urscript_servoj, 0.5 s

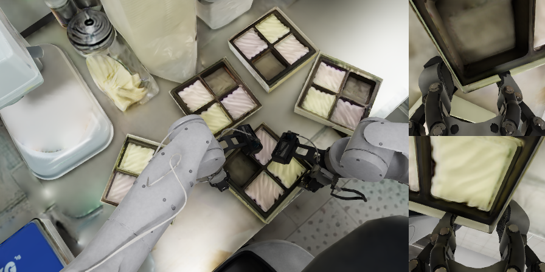R joints -136 -25 105 -134 -30 14 61, 188 -293 22, 12 19 -98, 35 -93 -14, 56. L joints 14 -99 7 -59 19 -32 -65, 322 -132 21, -17 -15 -97, -97 21 14, 57. Camera 225 -2 881, 22 -18 -96, -64 -77 0
servoj([-2.3660, -0.4362, 1.8268, -2.3431, -0.5309, 0.2362, 1.0595]) # right
rq_move(137) # right
servoj([0.2398, -1.7343, 0.1303, -1.0227, 0.3295, -0.5648, -1.1315]) # left
rq_move(135) # left

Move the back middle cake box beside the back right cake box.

servoj([-2.3729, -0.3923, 1.9085, -2.3246, -0.4984, 0.0812, 1.0918]) # right
rq_move(139) # right
servoj([0.2419, -1.6433, 0.1016, -1.2013, 0.2895, -0.3542, -1.1748]) # left
rq_move(139) # left
